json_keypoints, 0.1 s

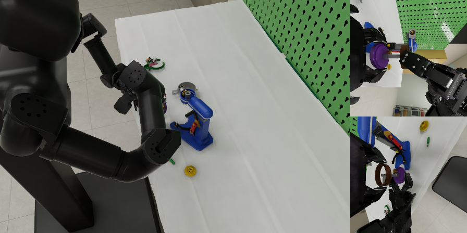R 352 100 190, 43 25 -87, -51 86 -1, 69. L 356 98 115, 55 -84 1, -84 -55 1, 72. Camera 242 -662 1050, 14 60 -79, 97 -23 0
{"right": {"points": [300.3, 70.0, 294.2, 374.1, 61.4, 190.1, 329.0, 137.8, 189.5]}, "left": {"points": [290.3, 198.2, 113.3, 317.6, 72.7, 115.4, 394.5, 123.1, 114.4]}}

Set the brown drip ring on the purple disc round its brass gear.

{"right": {"points": [298.8, 71.2, 281.4, 368.8, 67.3, 176.7, 329.9, 133.4, 176.3]}, "left": {"points": [290.2, 198.3, 113.3, 322.7, 76.1, 115.5, 389.3, 119.9, 114.6]}}
